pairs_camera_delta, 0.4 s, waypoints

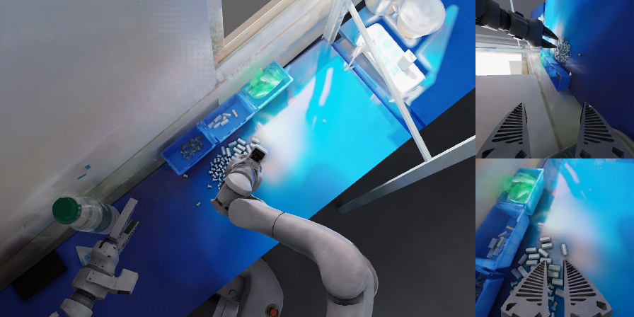R 42 10 1392, 16 -22 96, 83 56 -2, 33. L -282 148 1241, 35 -76 54, -16 52 84, 119. Camera 1393, 0 -22 -98

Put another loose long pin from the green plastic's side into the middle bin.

R: position x=-3 y=+2 z=+9 rotation rx=-0.1 ry=-0.3 rz=-0.3 grip=+1
